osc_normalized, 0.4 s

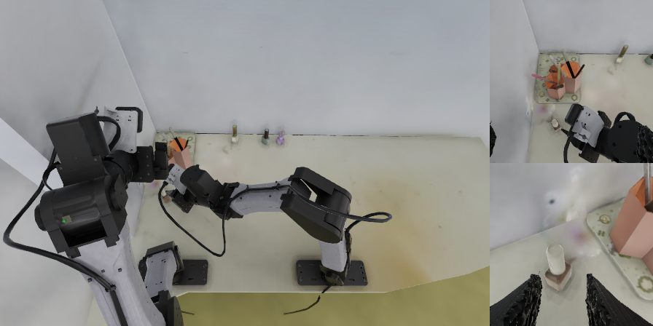R 225 246 99, 38 76 -53, 89 -45 0, 33. L 169 244 394, 78 0 -63, -1 -100 -1, 94. Camera -141 44 856, 52 -2 -85, 0 -100 3

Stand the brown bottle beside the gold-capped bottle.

[0.001, -0.001, 0.002, 0.002, -0.002, 0.005, 0.29, 0.000, 0.000, 0.000, 0.000, 0.000, 0.000, -1.00]
